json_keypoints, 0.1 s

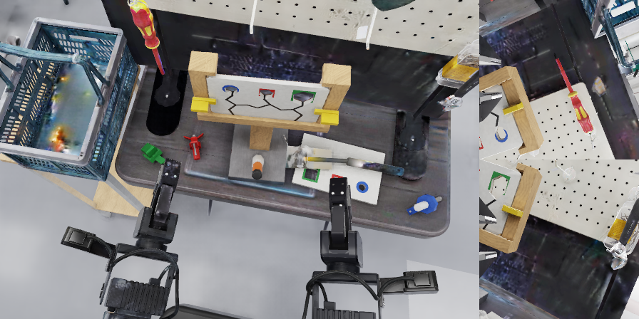R 431 -82 223, 99 13 -5, 0 -37 -93, 31. L 408 205 215, 100 3 -2, 3 -36 93, 30. Camera 231 46 857, 32 7 -94, 21 -98 0
{"right": {"points": [312.8, -98.4, 229.6, 431.5, -72.9, 246.7, 431.5, -91.5, 199.6]}, "left": {"points": [288.1, 201.2, 217.0, 408.8, 195.9, 238.2, 407.3, 214.0, 191.3]}}

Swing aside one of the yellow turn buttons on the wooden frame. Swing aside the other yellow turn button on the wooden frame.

{"right": {"points": [329.2, -80.4, 241.9, 448.1, -59.9, 263.1, 448.2, -70.8, 214.3]}, "left": {"points": [306.5, 178.6, 235.0, 426.8, 179.5, 258.6, 425.9, 190.1, 210.1]}}
